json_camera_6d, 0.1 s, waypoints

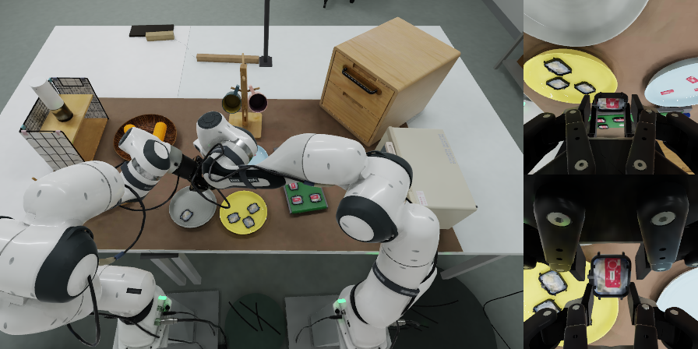R -149 30 1072, -1 54 84, -2 -84 53, 37. L -182 28 1068, 63 40 66, -3 -84 54, 48. Camera 1037, 2 -53 -85
{"right": {"position": [-0.149, 0.030, 1.072], "rotation": [-1.000, 0.011, -0.023, -0.022, -0.845, 0.535], "gripper": 0.037}, "left": {"position": [-0.182, 0.028, 1.068], "rotation": [-0.773, 0.361, 0.521, -0.029, -0.841, 0.541], "gripper": 0.048}}

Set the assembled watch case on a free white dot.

{"right": {"position": [-0.129, 0.030, 1.073], "rotation": [-1.000, 0.018, -0.025, -0.028, -0.842, 0.538], "gripper": 0.000}, "left": {"position": [-0.202, 0.025, 1.063], "rotation": [-0.776, 0.352, 0.523, -0.023, -0.844, 0.535], "gripper": 0.048}}
